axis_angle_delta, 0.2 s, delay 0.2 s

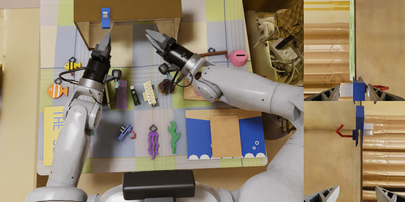R 497 2 235, 67 74 0, 0 0 100, 29. L 494 130 243, 95 -30 0, 0 0 -100, 23. Camera 91 11 1116, 22 -1 -98, -5 -100 0

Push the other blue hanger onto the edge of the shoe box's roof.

right position: -0.5 -0.7 0.2; rotation: 0.01 -0.49 -0.87 0.8; gripper: 3.0
left position: -0.1 0.2 0.2; rotation: -0.02 0.01 -1.00 7.1; gripper: 2.4
